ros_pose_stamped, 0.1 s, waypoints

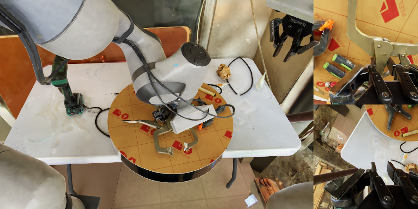R 422 -321 343, -1 0 -100, 73 69 -1, 31. L 328 5 116, 21 16 -96, -56 83 1, 32. Camera -116 -4 694, 66 7 -75, 10 -100 -1
right_pose: {position: {x: 0.4218, y: -0.3214, z: 0.3432}, orientation: {x: -0.397, y: -0.918, z: 0.002, w: 0.002}}
right_gripper: {position: 0.0305}
left_pose: {position: {x: 0.3284, y: 0.0046, z: 0.1160}, orientation: {x: -0.288, y: 0.948, z: 0.045, w: 0.126}}
left_gripper: {position: 0.0317}

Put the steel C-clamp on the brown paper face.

right_pose: {position: {x: 0.4223, y: -0.3206, z: 0.3424}, orientation: {x: -0.402, y: -0.915, z: 0.002, w: 0.000}}
right_gripper: {position: 0.0314}
left_pose: {position: {x: 0.3277, y: 0.0125, z: 0.1060}, orientation: {x: -0.291, y: 0.946, z: 0.041, w: 0.133}}
left_gripper: {position: 0.0004}
